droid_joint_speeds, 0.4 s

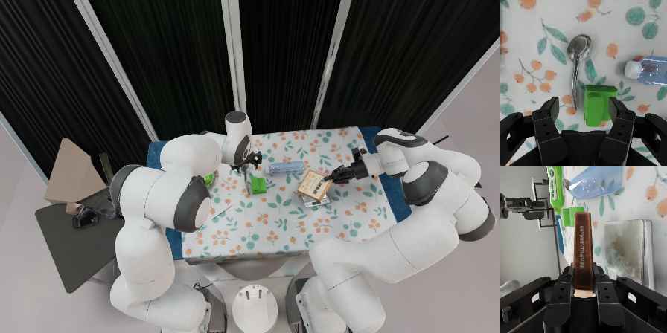R joints -70 41 35 -115 27 100 -96, 428 -354 107, -9 93 -36, -4 -36 -93, 17. L joints -21 20 -6 -121 -5 141 -74, 511 -21 119, -4 -8 -100, 12 -99 7, 60. Camera -101 -4 1174, 51 -2 -86, -9 -100 -2

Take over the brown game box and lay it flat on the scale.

[0.04, 0.11, -0.03, 0.07, -0.05, 0.01, -0.05, 1.00, -0.04, 0.05, 0.04, 0.01, 0.11, 0.05, 0.06, 0.30]
